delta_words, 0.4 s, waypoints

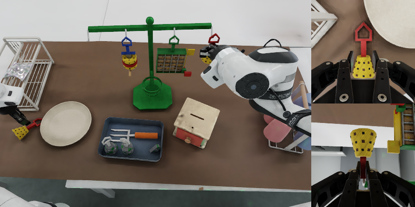R 212 543 585, -3 47 88, -100 1 -4, 13. L -567 785 400, 0 100 0, 74 0 -67, 38. Camera 856, 0 85 52, 100 0 0

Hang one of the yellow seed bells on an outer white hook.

R left 3 down 10 away 25 tipaway 1 cw 1 close 13 L right 0 tipaway 0 open 1
